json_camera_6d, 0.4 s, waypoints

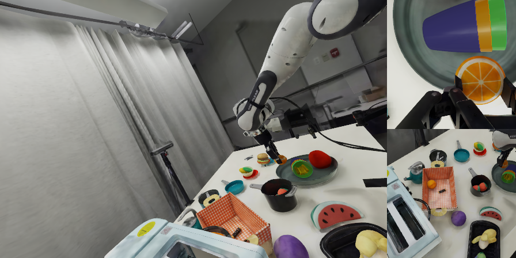R 423 149 762, 60 80 3, -39 33 -86, 48. Camera 469, -44 -90 -6
{"arm": {"position": [0.423, 0.149, 0.762], "rotation": [0.700, -0.503, -0.507, -0.391, 0.325, -0.861], "gripper": 0.048}}

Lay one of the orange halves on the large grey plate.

{"arm": {"position": [0.446, 0.191, 0.770], "rotation": [0.718, -0.517, -0.466, -0.390, 0.256, -0.884], "gripper": 0.008}}
